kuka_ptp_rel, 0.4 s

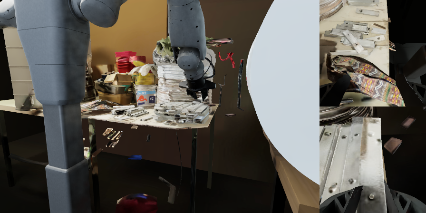R joints -29 29 -16 -120 83 2 -4, 297 -475 131, 71 -4 -71, -6 -100 0, 29. L joints -58 -9 52 -108 -46 20 -78, 336 221 328, 0 -58 -81, -100 1 -1, 59. Camera -545 -608 248, 92 36 -18, 36 -93 0

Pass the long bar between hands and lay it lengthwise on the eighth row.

R: PTP_REL {A1 0.78, A2 -5.68, A3 1.10, A4 4.16, A5 1.46, A6 2.68, A7 -1.05}
R: GRIP(0.0)
L: GRIP(60.3)
